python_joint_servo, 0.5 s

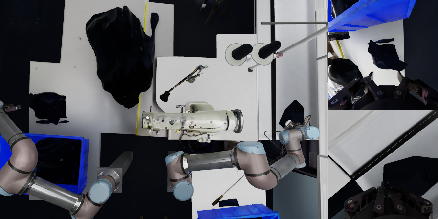R joints 15 -32 65 -133 -92 54, 329 -1006 32, 1 -18 -98, 77 -62 12, 9. L joints 142 -27 46 -95 -119 60, 484 854 82, 26 -47 -84, 13 88 -45, 79. Camera 406 -92 1485, 4 -2 -100, 0 -100 2
right.servo_j([0.257, -0.555, 1.134, -2.320, -1.603, 0.945])
right.gripper.move(0.009)
left.servo_j([2.480, -0.468, 0.801, -1.655, -2.078, 1.053])
left.gripper.move(0.079)

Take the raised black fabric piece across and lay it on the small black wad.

right.servo_j([0.256, -0.655, 1.167, -2.244, -1.599, 0.932])
right.gripper.move(0.000)
left.servo_j([2.468, -0.592, 0.967, -1.682, -2.091, 1.119])
left.gripper.move(0.080)
